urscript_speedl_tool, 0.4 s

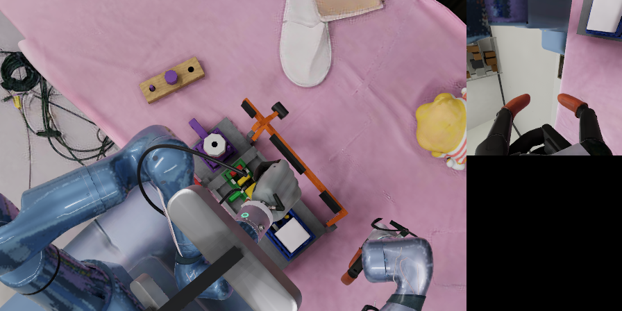R 204 1166 -31, -43 62 -66, 43 78 46, 39, tips 28 99 120, 23 131 140, 4 69 73, -14 77 68, -33 79 67. L 54 1257 114, -37 93 8, 79 26 56, 43, tips -17 89 124, -3 127 151, 7 71 81, 25 77 72, 45 80 77. Camera 1374, 0 99 15, 100 0 0

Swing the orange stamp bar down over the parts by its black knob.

speedl(in_tool([0.000, 0.000, 0.000, 0.00, 0.00, 0.00]), a=5) # right
rq_move(144) # right
set_thumb([0.000, 0.000, 0.000]) # right
set_index([0.000, 0.000, 0.000]) # right
set_middle([0.000, 0.000, 0.000]) # right
set_ring([0.000, 0.000, 0.000]) # right
set_little([0.000, 0.000, 0.000]) # right
speedl(in_tool([0.030, -0.029, -0.096, 0.10, -0.04, 0.65]), a=5) # left
rq_move(124) # left
set_thumb([0.000, 0.000, 0.000]) # left
set_index([0.000, 0.000, 0.000]) # left
set_middle([0.000, 0.000, 0.000]) # left
set_ring([0.000, 0.000, 0.000]) # left
set_little([0.000, 0.000, 0.000]) # left
